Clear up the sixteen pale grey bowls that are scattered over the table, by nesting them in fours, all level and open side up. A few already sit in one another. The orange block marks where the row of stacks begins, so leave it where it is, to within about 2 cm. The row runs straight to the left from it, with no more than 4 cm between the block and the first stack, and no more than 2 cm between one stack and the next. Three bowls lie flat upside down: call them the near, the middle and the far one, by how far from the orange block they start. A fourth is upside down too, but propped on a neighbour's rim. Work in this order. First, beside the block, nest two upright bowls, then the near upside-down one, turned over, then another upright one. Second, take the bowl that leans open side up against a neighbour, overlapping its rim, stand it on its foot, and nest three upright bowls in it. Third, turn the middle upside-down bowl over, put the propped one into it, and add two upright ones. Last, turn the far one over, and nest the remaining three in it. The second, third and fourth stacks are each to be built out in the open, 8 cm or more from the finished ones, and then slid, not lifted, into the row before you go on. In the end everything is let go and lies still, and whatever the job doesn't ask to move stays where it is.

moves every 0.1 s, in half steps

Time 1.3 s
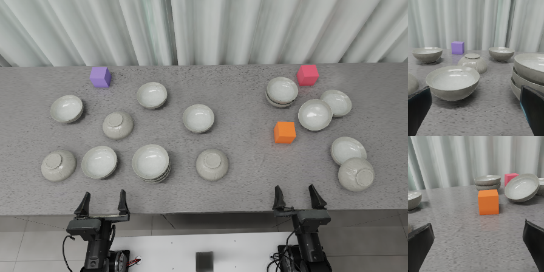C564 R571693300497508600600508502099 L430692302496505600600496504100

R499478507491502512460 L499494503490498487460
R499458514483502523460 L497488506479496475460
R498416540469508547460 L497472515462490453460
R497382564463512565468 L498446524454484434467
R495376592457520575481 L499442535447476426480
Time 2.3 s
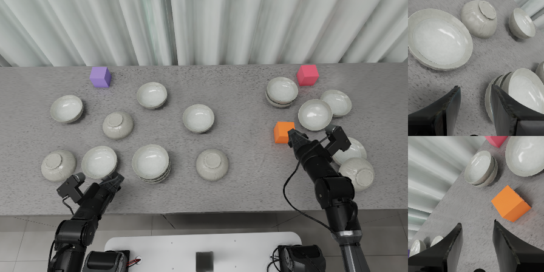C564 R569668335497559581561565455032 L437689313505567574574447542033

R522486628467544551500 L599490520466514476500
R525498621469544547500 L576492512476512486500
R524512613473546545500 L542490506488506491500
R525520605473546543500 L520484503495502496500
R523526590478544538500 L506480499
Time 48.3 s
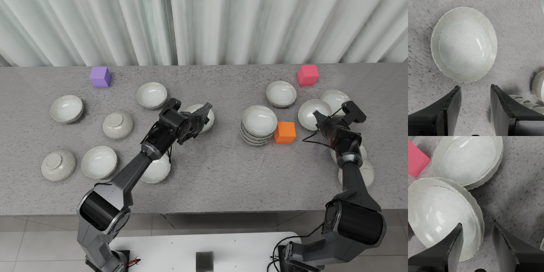C564 R612701359525577559568529433032 L501692358530583548558445560032

L412568495476454481500
L443562497481466487500
L472546500489480492500
L489532497491490496500
L495524496492494498500
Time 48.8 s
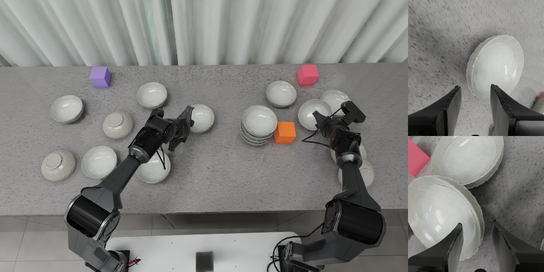C564 R612702359525577559569529433032 L492698358527584547543446572032

L497522495493496499500
L495522496493496499500
L495522496493496499500
L496520497496496500500
L497516499
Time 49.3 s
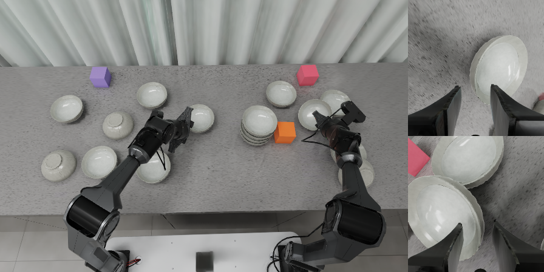C564 R612702359525577559569529433032 L491699357527585546542447574032

L500512500
L500508500
L500506500
L498506501
L500506500
L500504500
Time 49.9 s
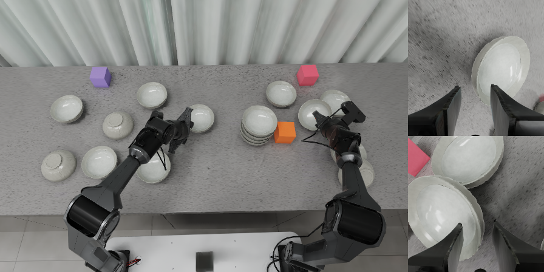C564 R612702359525577559569529433032 L491700357527585546541447574032

hold
hold
hold
R500500500500502500468
R500500500500500500468
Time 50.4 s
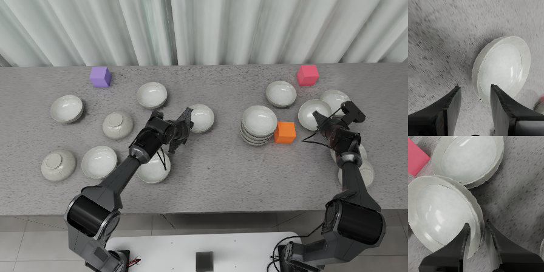C564 R612702359525577559569528434016 L491700357527585546541447574032

R500500500500500500484
R500500500500500500492
R500500500500502500492
R500500500500502500492
R497470499502500499492
R495438498503500498492
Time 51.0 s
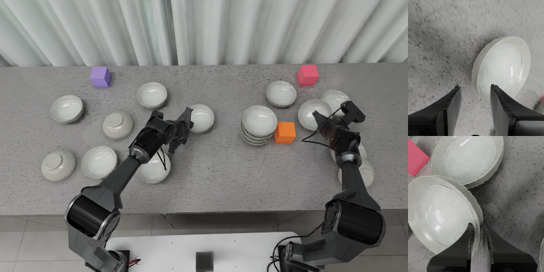C564 R611701358525577558569528433009 L491700357527585546541447574032

R474396494504498503492
R454356492506498506492
R419350486504496511492
R389364478502496520492
R364396462496494525492
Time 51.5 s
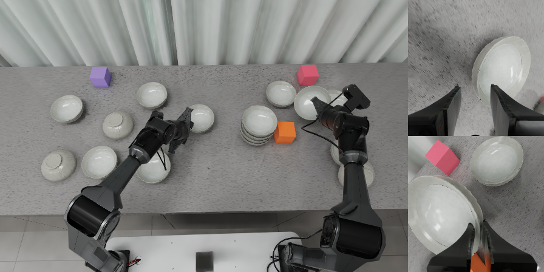C564 R598678357518579558569532435009 L491700357527585546541447574032

R353420452493494529492
R349444440490494531492
R349458431490494531492
R353476418491494533492
R357488409493494532492
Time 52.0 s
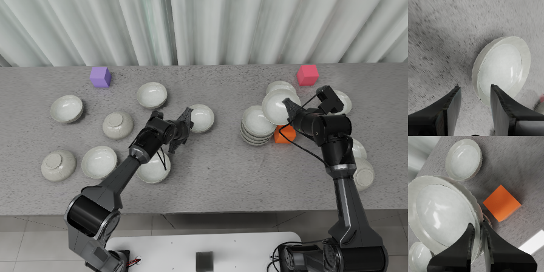C564 R567668344499584554566542437008 L491700357527585546541447574032

R368510395488494532492
R377528388483494530492
R390548378477494529492
R401560372473494525492
R420576371467496519492
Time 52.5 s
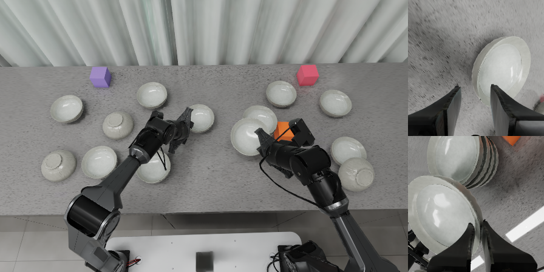C564 R543674320479587545560547436008 L491700357527585546541447574032

R434588370464496513492
R452606382463496507492
R467618397465496504492
R479604434478498501492
R488584463486500499492
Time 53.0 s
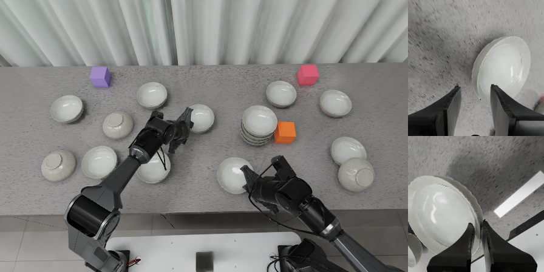C564 R535693299473593527560538430008 L491700357527585546541447574032

R494550485493500499492
R496526493495500498492
R497514495494500497492
R500512496494500497492
R500514496493500495492
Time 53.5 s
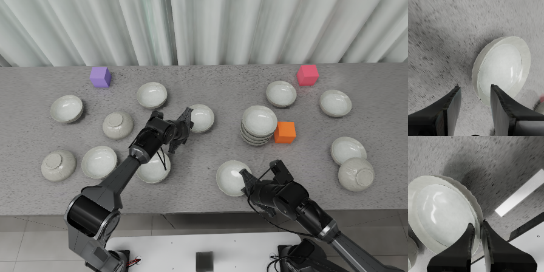C564 R534696299473592527559539429008 L491700357527585546541447574032

R500514496493500495492
R502512495494500497492
R503510496494500497492
R503508496494500497492
R502508495
R501502497
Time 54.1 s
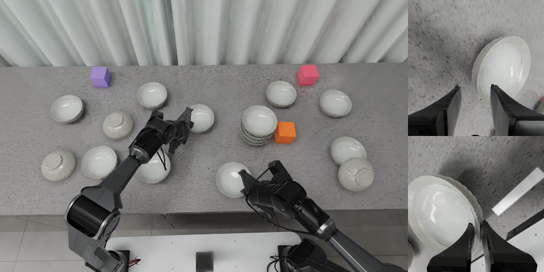C564 R534698298474593524560536428008 L491700357527585546541447574032

hold
hold
hold
hold
R498510501504500500492 L506516510
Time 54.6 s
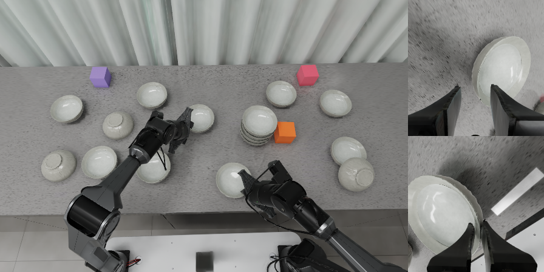C564 R534698298474594524560535428008 L491701357527585545541447574032

R499524498505500502492 L511534519
R500532500505500502492 L515540526
R502532503 L516536528501500497500
R503518505505502502492 L511518519
R503508505 L509502511
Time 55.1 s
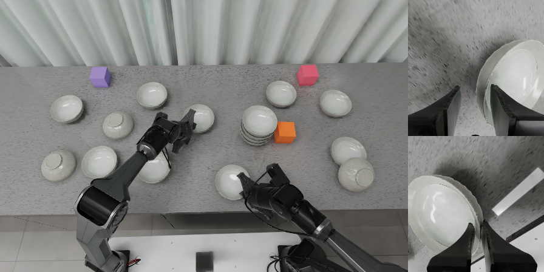C564 R534702297473593525560536429008 L493709361526586544542449575032

R504506503 L506492506
R504506503 L505488504
R504506503 L505488504
R505504502 L505488504
R504504500 L504490503
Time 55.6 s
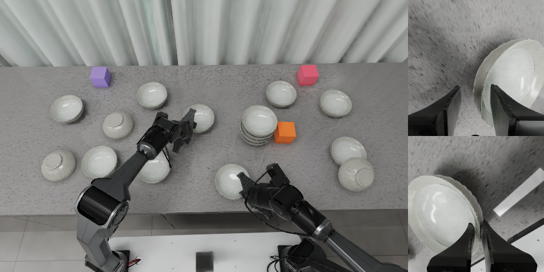C564 R534703298473593526559537429008 L493709361527586544541448575032

R504504500 L501494502
R504504500 L501496502
R503504498 L500496500
R503504498
R502502499
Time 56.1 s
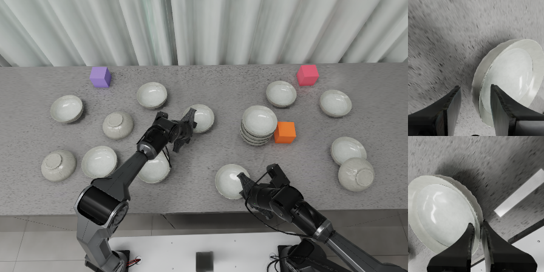C564 R534703298473592527559538429008 L493708361527585545541448575032

hold
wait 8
R502502499499500498524 L500500500500500500468
R502502499499500498524 L500500500500500500468
R502502499500500500516 L500500500500500500484
L500502500500500500490
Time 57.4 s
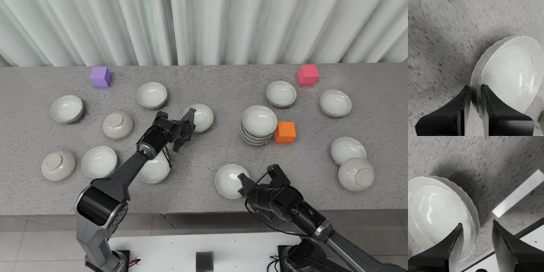C564 R534703297474593526560536429031 L493708361527585545541448575011

R497498502 L500502500500500500490
R495496503 L500500500500500500490
R495496503
R501476497
R505458493
R507428505501504502500 L503480498500502500490
R509406520502510503500 L508460493502502499490
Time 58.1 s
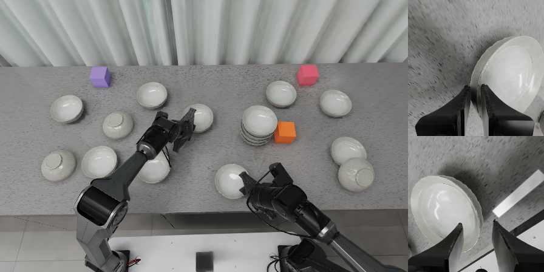C564 R535697298474593527559537428031 L493707361527585545541448575011

R521402562504524503500 L530444463502512499490
R530410593504536503500 L551434432500518500490
R544432620504542503500 L570434396498528501490
R555448630505546504500 L577438376498532501490
R571462630507544505500 L571446366499534503490
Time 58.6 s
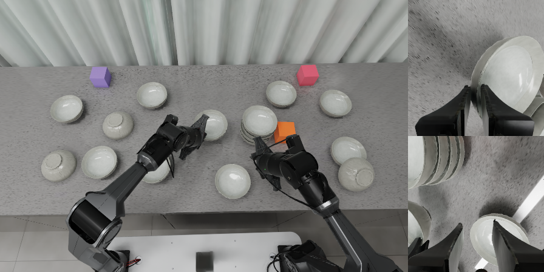C564 R543682320482591536537540416031 L506694345535585541552447567011

R580470625507544505500 L565456358497534504490
R591474621512542505500 L554472352497536504490
R598476617515540506500 L546480350498536505490
R607480609516538505500 L533502360498534505490
R615480603518536504500 L523518370498532505490
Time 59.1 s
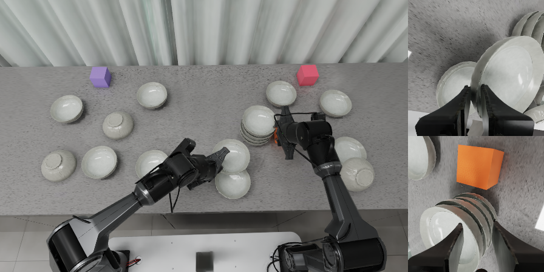C564 R564683345493590542508543410031 L517688314544585530568447551011

R623482592517536502500 L513536413498520505490
R628484584519536501500 L511544450499512503490
R633484572521534500500 L509532483
R636484566521534500500 L507520496
R640484557521532497500 L507510501
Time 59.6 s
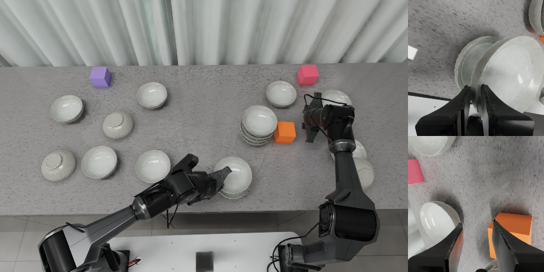C564 R592689360505589546484546413031 L518692304545585526572448546011

R642482548521530497500 L507508501
R636482538520528495500 L507508501
R631480532520526495500 L506510499
R599474525519520494500 L506508499
R572468522519514494500 L504508500
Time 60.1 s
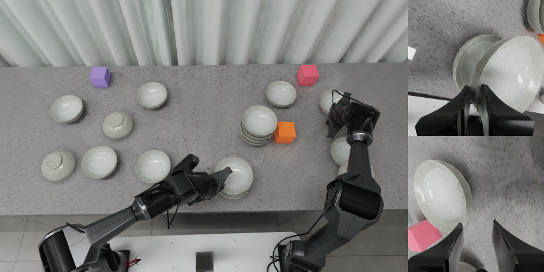C564 R616696366515588546468548418031 L518692304546585526572447545011

R537456516519506494500 L504508503
R518446511518502495500 L502508503
R505438509518500495500 L501504502
R502438508518498495500
R502438508517498493500
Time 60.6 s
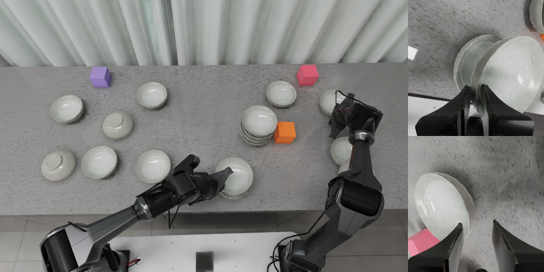C564 R621698367516587547466549420031 L518693304545586526572448546011

R502438508517500493500
R503444505515500494500
R502456503511500496500
R501476502506500499500
R500492500
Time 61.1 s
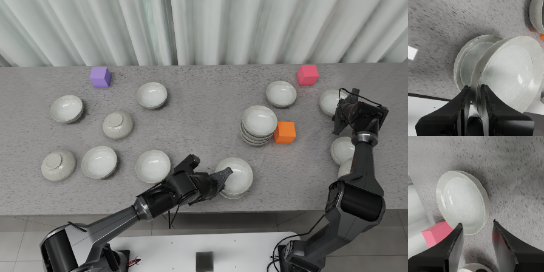C564 R621691368518583553467555423031 L518693304545586526572448546011

hold
hold
hold
R500518504497500499500 L502520499503500505490
R503532510496500500500 L503540498505500509490
R504550516494500501500 L503552498504500507490
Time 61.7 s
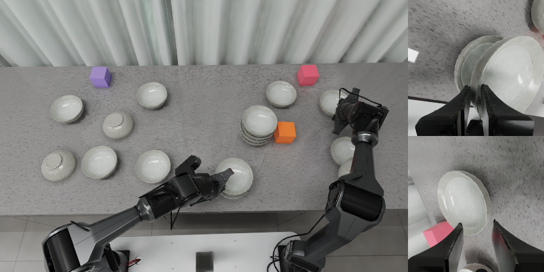C564 R621692369518583553467556424031 L519696304543586528573449545011

R505568520490500503500 L501554497
R506566522490500503500 L499534498
R506554522492500502500 L499516498
R502532515 L499506498
R499516510 L499504498
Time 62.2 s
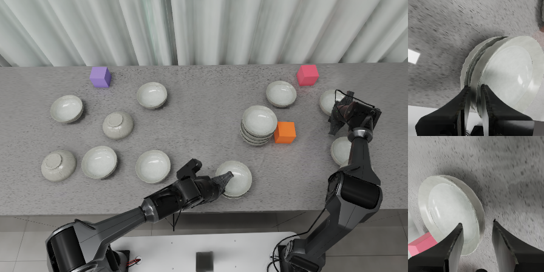C564 R623701372517585549466552421031 L519701304542586528574449545011

R497508504 L498506497
R497508504 L498504497
R497510502 L499504498
R497510502
R497508502 L500500500
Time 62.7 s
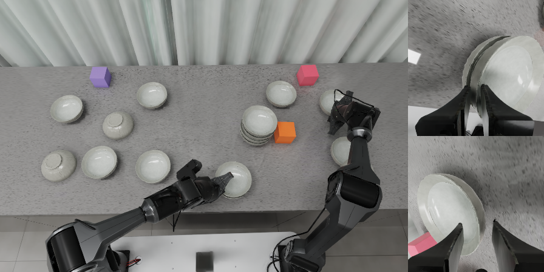C564 R622702372517586549466552421031 L519702304542586528574450545011

R498506501
hold
hold
hold
hold
R500500500500500500469 L500500500500500500522
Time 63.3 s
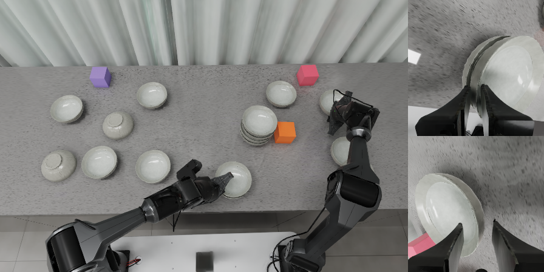C564 R622702372517586549466551421023 L519702304542586528574450545014

R500500500500500500469 L500500500500500500522
R500500500500500500485 L498500501500500500516
R502500499500500500492
R502500499500500500492
R500500500500500500492
hold
R497470499502500499492 L490484494
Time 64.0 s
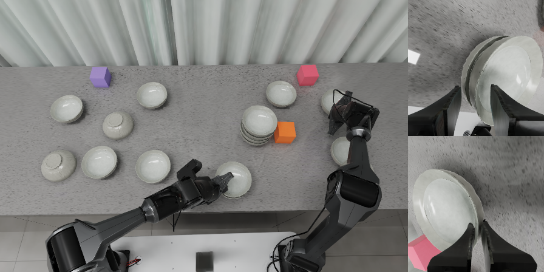C564 R622702372517586549466551421008 L519702304542586528574449544032

R497440502503498498492 L482466489
R469404497503494498492 L453460499498492501500
R440376495503488498492 L429458512498486501500
R403374483502480499492 L392468529497474502500
R377382477500476500493 L365480537495466503500
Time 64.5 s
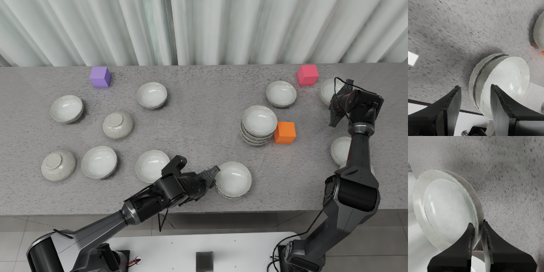C564 R616687373515585550471552420008 L509694306541585532570448549032

R361406466500472500492 L348496533494462501500
R355420458500470500492 L345504526496460500500
R354436449503468501493 L344516512496458500500
R355450439504466500493 L345524502493456499500
R359466428503466501493 L356536489493456499500
